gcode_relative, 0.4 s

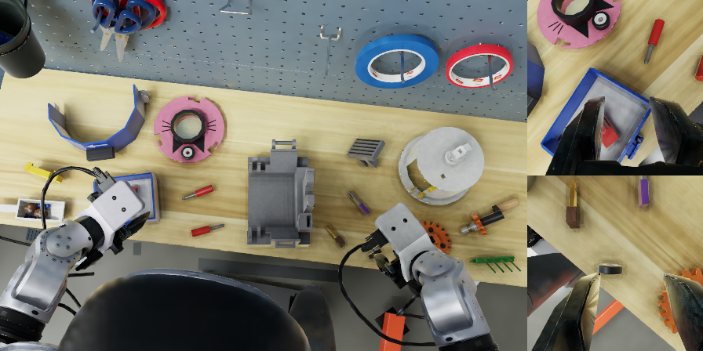R 192 -212 57, 30 23 -92, 67 -74 3, 46. L 202 194 78, 54 -32 -78, -67 -73 -16, 34. Camera 105 -19 811, 23 3 -97, 14 -99 0

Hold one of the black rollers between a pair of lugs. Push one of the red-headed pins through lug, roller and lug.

T1 G91 G1 X-1.6 Y4.8 Z0.3 A0.1 B0.9 C1.1 S46.2
T2 G91 G1 X-13.5 Y-62.3 Z-18.4 A-3.1 B6.5 C-16.7 S33.7
